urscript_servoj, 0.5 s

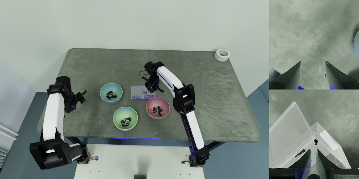R joints 28 141 129 -75 -5 68, 431 -67 37, -2 8 -100, -65 -76 -5, 7. L joints 13 69 64 -69 4 -29, 238 345 163, 24 0 -97, 65 -74 16, 35. Camera -162 34 922, 56 0 -83, 2 -100 1
servoj([0.4818, 2.4555, 2.2456, -1.3030, -0.0811, 1.1866]) # right
rq_move(236) # right
servoj([0.2313, 1.2076, 1.1150, -1.2121, 0.0640, -0.5055]) # left
rq_move(153) # left

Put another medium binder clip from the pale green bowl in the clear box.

servoj([0.5270, 2.3892, 2.3914, -1.4876, -0.0647, 0.9938]) # right
rq_move(223) # right
rq_move(156) # left
